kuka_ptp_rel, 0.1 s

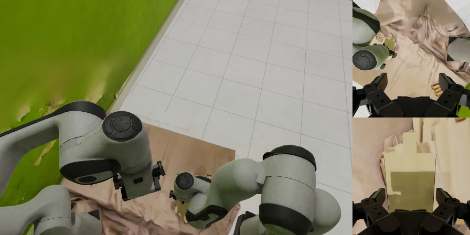R joints 1 7 -1 -160 -4 166 34, 150 -64 40, 1 -4 -100, -15 -99 3, 85. L joints -1 -39 1 -126 -1 85 44, 98 88 506, -4 1 -100, -32 95 2, 85. Camera -91 -14 1173, 54 0 -84, 1 -100 1

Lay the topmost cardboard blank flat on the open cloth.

R: PTP_REL {A1 0.01, A2 0.24, A3 -0.03, A4 -0.01, A5 -0.02, A6 0.23, A7 0.01}
